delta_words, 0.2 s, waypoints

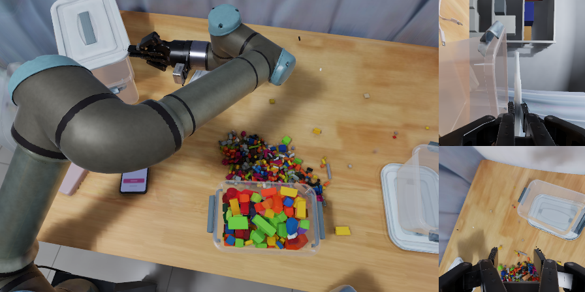R 437 390 150, 7 87 49, 25 46 -85, 52. L -245 610 574, -99 5 16, -5 -100 0, 12. Camera 804, 0 91 41, 100 0 0

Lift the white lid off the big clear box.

R right 0 close 1 L left 20 down 20 away 59 tipaway 0 close 12
